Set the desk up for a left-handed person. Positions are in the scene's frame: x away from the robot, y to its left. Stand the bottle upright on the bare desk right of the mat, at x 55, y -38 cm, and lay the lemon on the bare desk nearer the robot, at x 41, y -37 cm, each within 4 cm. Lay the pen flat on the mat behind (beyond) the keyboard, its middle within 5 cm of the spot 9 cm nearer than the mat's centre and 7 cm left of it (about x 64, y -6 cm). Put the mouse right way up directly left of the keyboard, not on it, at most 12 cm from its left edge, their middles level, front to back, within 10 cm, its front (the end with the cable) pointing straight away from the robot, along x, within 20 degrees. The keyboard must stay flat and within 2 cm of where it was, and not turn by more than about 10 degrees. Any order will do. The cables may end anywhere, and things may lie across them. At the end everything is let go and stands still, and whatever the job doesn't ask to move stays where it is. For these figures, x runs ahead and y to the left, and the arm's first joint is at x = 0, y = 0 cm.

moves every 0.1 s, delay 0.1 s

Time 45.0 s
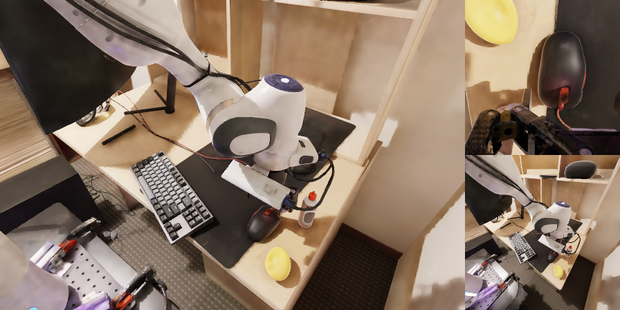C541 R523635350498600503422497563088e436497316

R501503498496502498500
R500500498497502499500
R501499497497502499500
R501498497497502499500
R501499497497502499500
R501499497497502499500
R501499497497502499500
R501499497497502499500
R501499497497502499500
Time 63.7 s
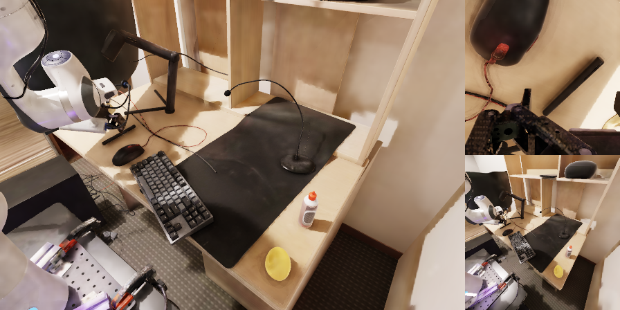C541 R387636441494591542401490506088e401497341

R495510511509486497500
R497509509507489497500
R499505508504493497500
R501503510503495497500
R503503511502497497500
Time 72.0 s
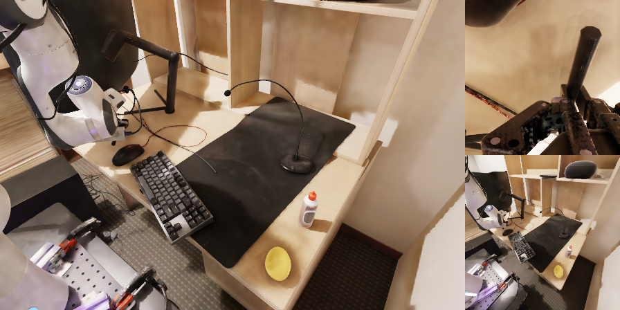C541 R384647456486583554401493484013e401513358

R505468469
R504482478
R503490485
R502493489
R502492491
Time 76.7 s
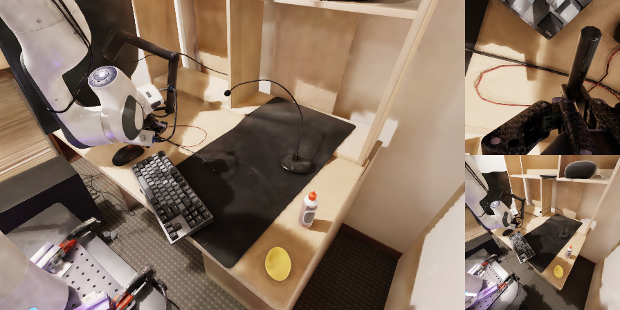C541 R435634434508585553403495522013e413498339

R545496491502514501490
R537496493502511500490
R539496493502512500490
R540496494502512500490
R546496493502513500490
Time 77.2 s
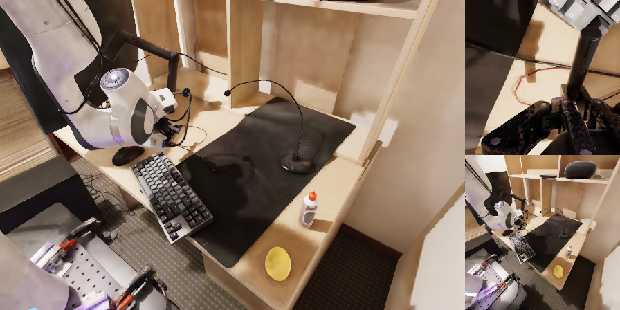C541 R448634430514585551406495534013e416498338

R538496496502511500490
R541496496502512500490
R544496497502513500490
R549497496502514500490
R541498498501511500490
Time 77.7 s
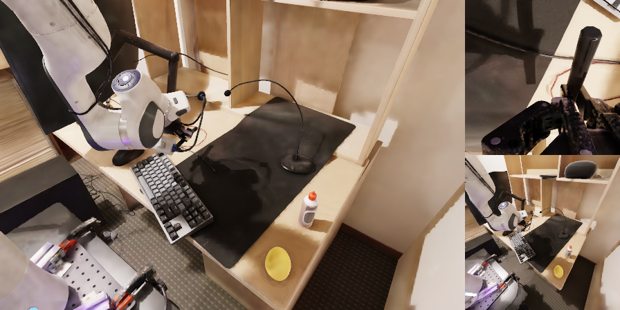C541 R462634425520584550411495545013e419498336

R543500498501511500490
R545501498501512500490
R550502497501513500490
R541503500501511500490
R543505500501511500490
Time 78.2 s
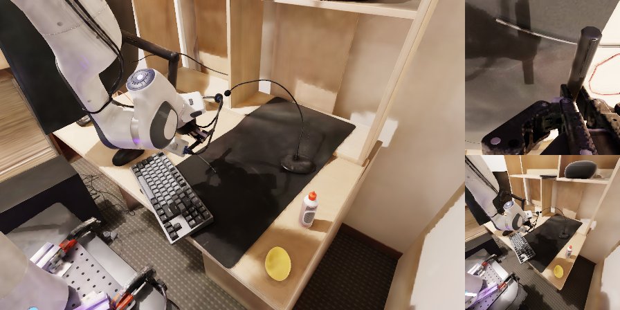C541 R476632421526584547417495555013e422498334

R546507499501512500490
R552507498501513500490
R543507500502511500490
R542515500502511500490
R542523500502511500490
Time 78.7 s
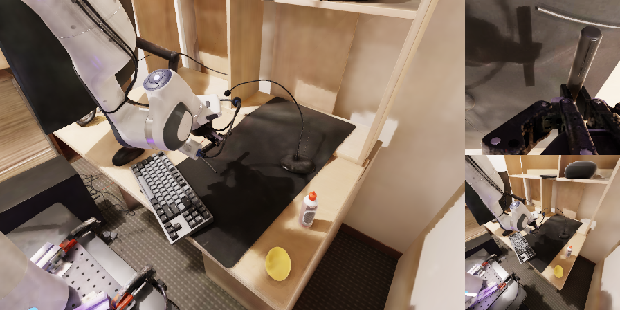C541 R490632417531584544424495564013e426500334

R538525501501511500490
R530531505501508499490
R522534508502505499490
R515533511502503499490
R512528511503503498490
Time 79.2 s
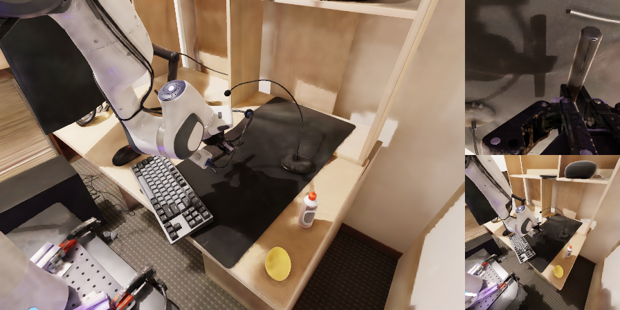C541 R498641414534585540429495570013e431505338

R511523511503503498490
R510519510503503498490
R510517510502502498490
R509515509502502498490
R509512509502502498490
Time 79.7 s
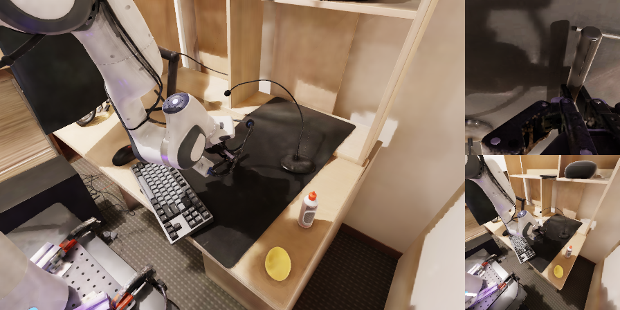C541 R499648415533585541429494571013e434510343

R509512509502502498490
R509512509502502497490
R509513509502502497490
R509512509502502497490
R509510509502502497490
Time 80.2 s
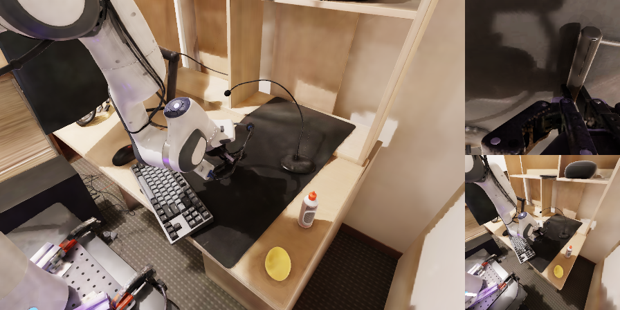C541 R499651415533585541430494571013e435513344

R509507508502502497490
R509505508502502497490e501510509
R509504507502502497490
R507503508501501497490
R506504507
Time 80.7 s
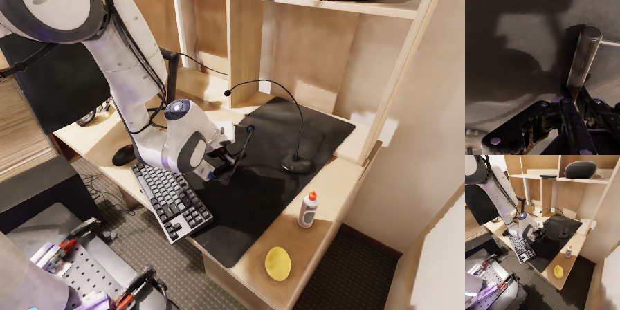C541 R499652415534585541431494572013e435514345

R507504506
R507504506
R507504506
R506504506
R504504506
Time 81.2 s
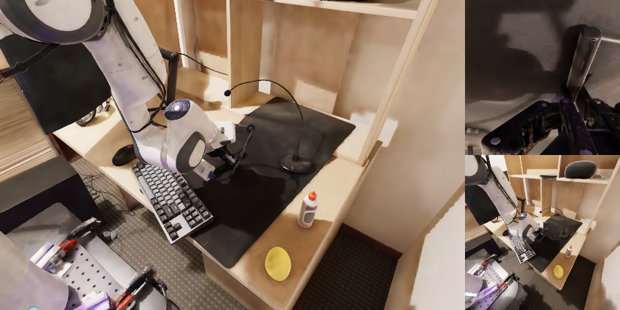C541 R500652416535584541431494572013e435514346

R502503504
R502502502
R501502501
R500502501
R500502501
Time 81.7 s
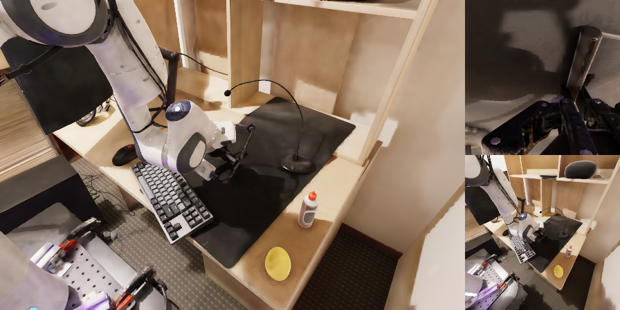C541 R501652417536584541431494572013e436515347

R500502501
R500502501
R500502501
hold
hold
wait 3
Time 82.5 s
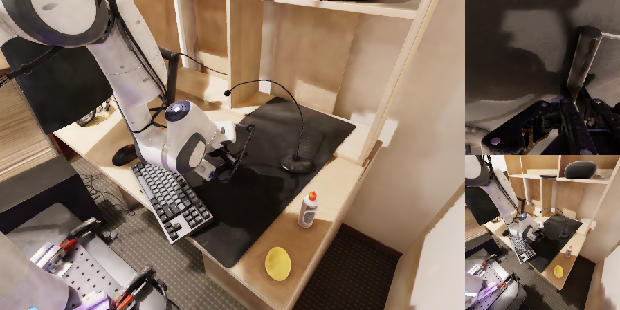C541 R501653417536584541431495572013e435516347

hold
hold
R500501499500500501531
R500501499500500501531
R500501499500500501531
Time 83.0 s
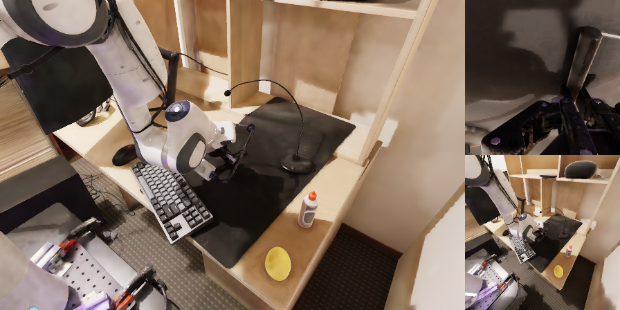C541 R501653417536584541430495572018e435516347

R500500499500500501522
R500500498500500501508
R500499498
R500499498
R500499498
R500499498
R500499498
R500499498
R500499498
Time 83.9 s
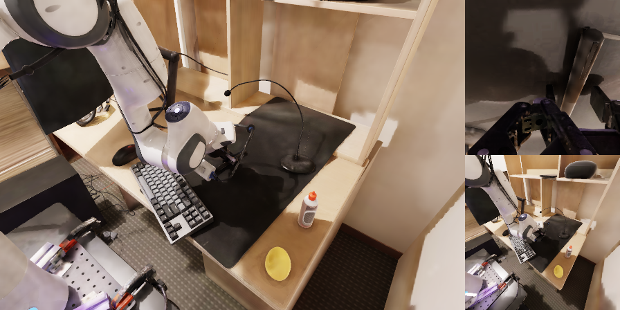C541 R501653417536583541430495572045e436516347

R497489495500500501507
R494479492500500500507
R489461487500500500521
R483445483499499500514
R479432478499499501527
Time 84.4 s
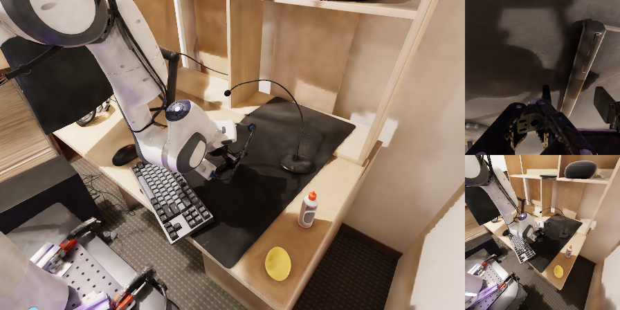C541 R502650417537583542431494572059e435514345

R476424474498499501514
R477429473499499501522
R477437474499499501510
R480458479499499501509
R484476485
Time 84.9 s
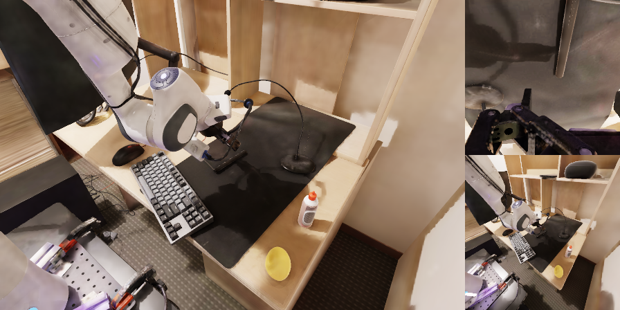C541 R498628412536583542431494572088e426498332

R487489491
R490496495
R492497496
R493496497
R494496497
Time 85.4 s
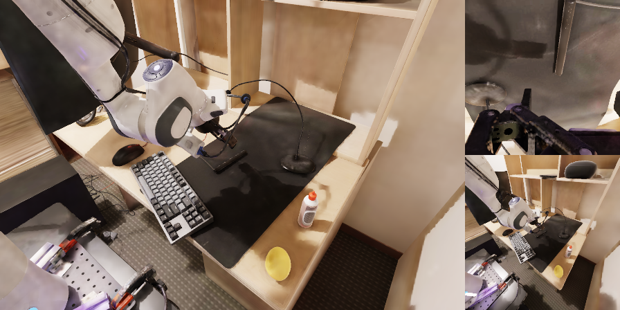C541 R496624409536584541431494572088e423495327

R494496497
R494496497
R494496497
R494495497
R495495498
R496494498
R496494498
R496494498
R496494498
R497494498
R497494498
R497494499
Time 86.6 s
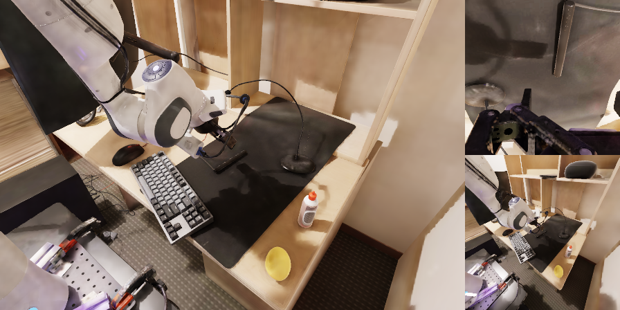C541 R495625409536584541430494571088e423495327

R497496499
R498496499
R498497499
R498497499
R498497499
R498497499
R498497499
R498497499
R498497499
R499498499
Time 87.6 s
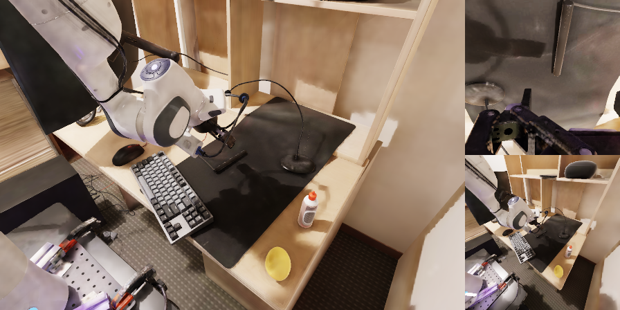C541 R495624409536584542430494571088e422494326

hold
hold
hold
hold
hold
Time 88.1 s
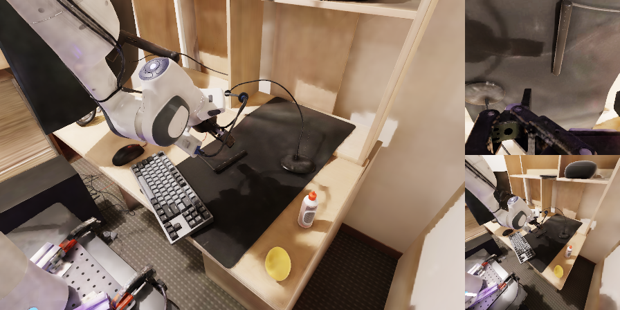C541 R494623409536584542430494572088e422494326

hold
hold
hold
hold
hold
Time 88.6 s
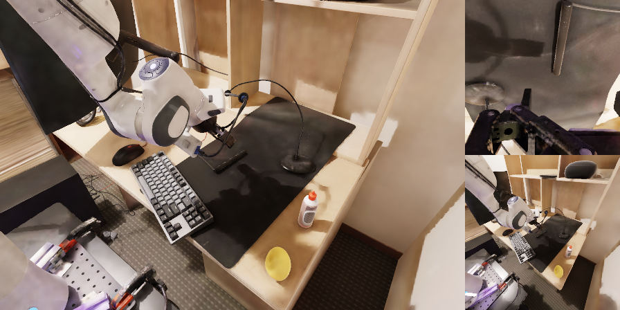C541 R494623409536584542430494572088e422494326

done
